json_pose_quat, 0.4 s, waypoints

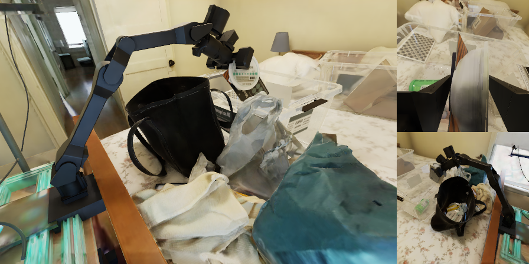R 628 -16 344, 84 2 -53, 11 -98 15, 50. Camera 112 -554 509, 44 74 -51, 84 -54 -6
{"arm": {"position": [0.628, -0.016, 0.344], "rotation": [0.038, 0.872, 0.086, 0.481], "gripper": 0.050}}

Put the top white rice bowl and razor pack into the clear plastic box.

{"arm": {"position": [0.663, -0.088, 0.271], "rotation": [-0.040, 0.875, -0.085, 0.474], "gripper": 0.039}}
